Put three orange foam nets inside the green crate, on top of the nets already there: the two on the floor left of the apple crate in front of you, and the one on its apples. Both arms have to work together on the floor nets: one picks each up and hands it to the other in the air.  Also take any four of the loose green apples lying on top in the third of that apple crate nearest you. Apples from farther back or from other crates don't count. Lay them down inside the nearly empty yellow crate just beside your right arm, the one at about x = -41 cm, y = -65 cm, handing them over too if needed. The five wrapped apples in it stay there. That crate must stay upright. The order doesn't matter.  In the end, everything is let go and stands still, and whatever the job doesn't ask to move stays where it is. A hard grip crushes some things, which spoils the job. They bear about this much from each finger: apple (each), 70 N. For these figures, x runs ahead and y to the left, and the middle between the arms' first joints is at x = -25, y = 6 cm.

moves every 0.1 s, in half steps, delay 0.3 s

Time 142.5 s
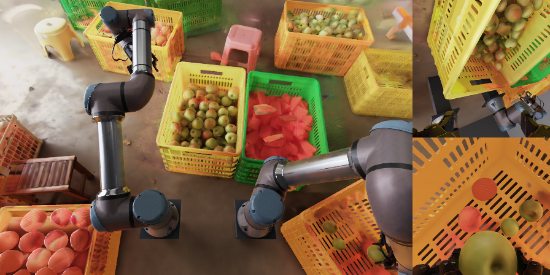C560 R685769258481598491534515593070 L443705451554549432583456534087

R500718480
R491708485
R487672491
R488620495
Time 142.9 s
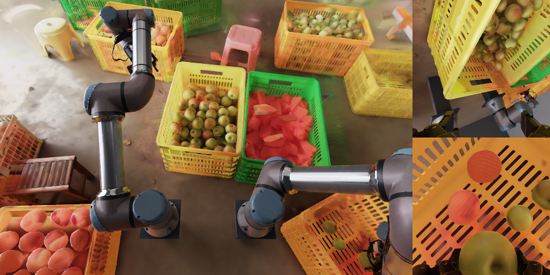C560 R688796253481598491534515593070 L443705451554549432583456534087

R492572497
R496538500
R498518500
R500510500
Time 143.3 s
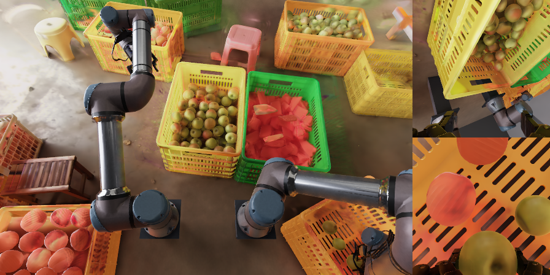C560 R687815252481598491534515593070 L443705451554549432583456534087

R500504500
hold
hold
R500500500500498500517
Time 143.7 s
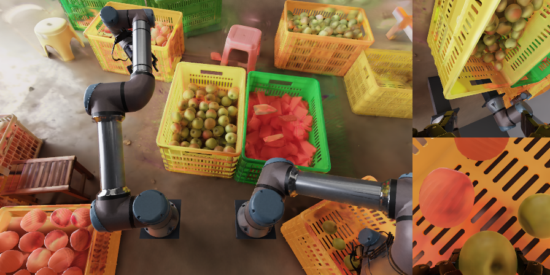C560 R686818252481598491533515593070 L443705451554549432583456534087

R500500500500500500517
R500500500500500500517
R500500500500500500517
R502488502500500500515
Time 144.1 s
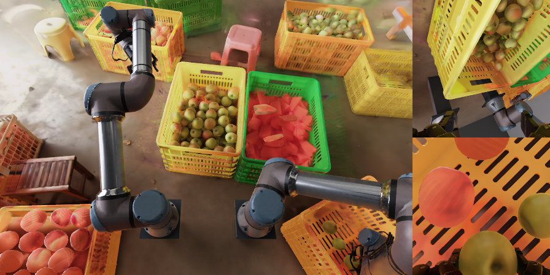C560 R687818252481598491533515593070 L443705451554549432583456534087

R506476503
R508464505
R510454505
R510450505
